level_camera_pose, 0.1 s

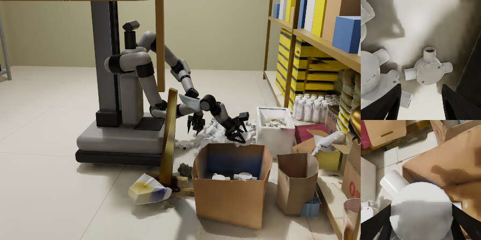R 308 640 1513, 75 66 0, -30 34 -89, 63. L 72 763 1871, -25 96 13, -97 -26 1, 48. Camera 885, 0 34 94, 100 0 0
R577660628575566500470534411063 L518691718475596513403474501048

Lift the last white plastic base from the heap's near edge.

R573666625569572493462527412023 L514696719473594522404473500050
